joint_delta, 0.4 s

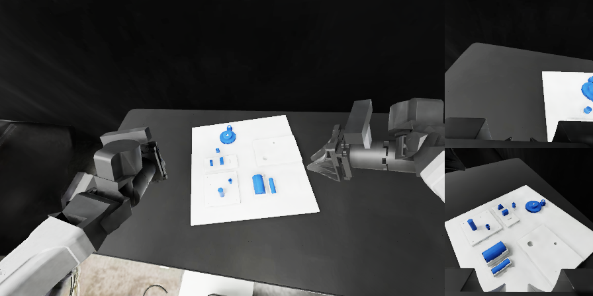R joints -8 112 97 -52 -56 -59, 437 -186 153, 32 80 -51, 91 -41 -6, 28. L joints -10 83 57 -9 -21 -12, 407 231 145, 82 22 -53, 24 -97 -2, 23. Camera 188 -39 598, 53 17 -83, 13 -98 -12

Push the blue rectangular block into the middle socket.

R500500500500500500501 L519459477485516520499
